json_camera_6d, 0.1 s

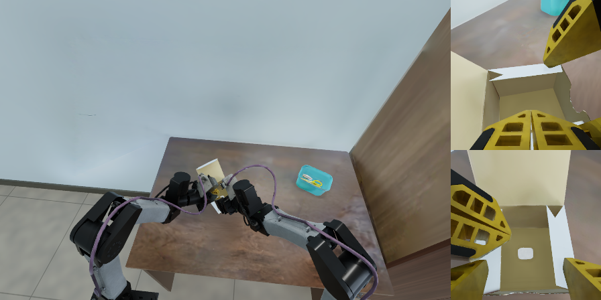R 6 176 868, -46 -11 88, 81 -45 37, 64. L -36 170 883, 80 -4 60, 45 69 -56, 0. Camera 864, 3 -64 -77
{"right": {"position": [0.006, 0.176, 0.868], "rotation": [-0.354, -0.885, -0.302, 0.813, -0.451, 0.370], "gripper": 0.064}, "left": {"position": [-0.036, 0.170, 0.883], "rotation": [0.394, -0.718, -0.573, 0.450, 0.695, -0.562], "gripper": 0.000}}

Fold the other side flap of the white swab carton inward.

{"right": {"position": [0.005, 0.181, 0.869], "rotation": [-0.337, -0.892, -0.302, 0.811, -0.437, 0.388], "gripper": 0.063}, "left": {"position": [-0.040, 0.176, 0.887], "rotation": [0.411, -0.724, -0.554, 0.448, 0.689, -0.569], "gripper": 0.000}}
